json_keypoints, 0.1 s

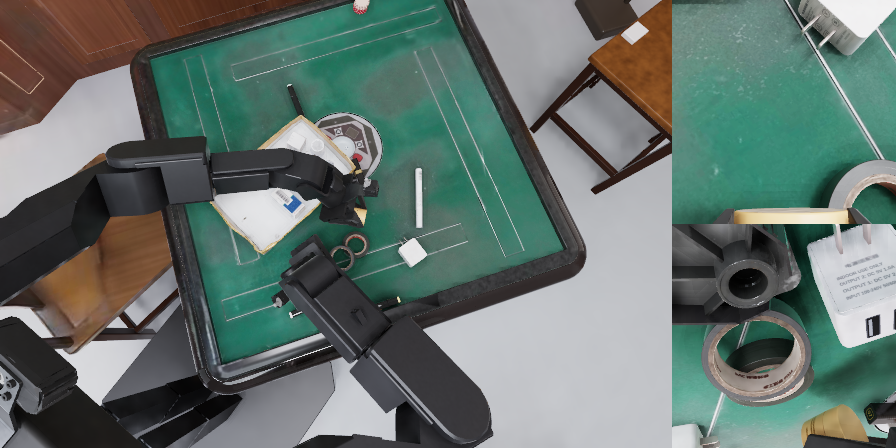R 391 -107 93, 46 4 -89, 28 94 19, 78. L 518 -95 56, 14 -64 -75, -89 -42 19, 40. Camera 292 -211 926, 20 16 -97, 60 -80 -1
{"right": {"points": [335.8, -111.7, 199.1, 377.4, -152.8, 83.5, 405.2, -60.8, 102.2]}, "left": {"points": [500.9, -18.0, 146.1, 491.4, -107.6, 61.3, 545.0, -82.5, 50.1]}}

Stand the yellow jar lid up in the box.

{"right": {"points": [335.7, -111.6, 199.0, 377.2, -153.2, 83.3, 405.2, -60.2, 102.2]}, "left": {"points": [497.5, -15.8, 154.3, 489.5, -102.1, 66.8, 537.7, -77.5, 55.6]}}
